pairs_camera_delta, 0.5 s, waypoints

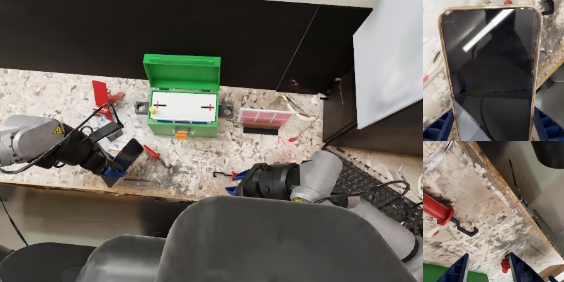R 58 119 801, -52 15 84, -61 62 -49, 39. L -288 77 847, 37 35 86, 67 55 -51, 75. Camera 914, 0 -26 -97

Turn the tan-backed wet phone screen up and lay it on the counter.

R: position x=+3 y=-4 z=+18 rotation rx=+7.0 ry=+5.1 rz=-15.2 grip=+1 | L: position x=-29 y=-2 z=+17 rotation rx=+2.8 ry=-11.1 rz=-0.8 grip=-25
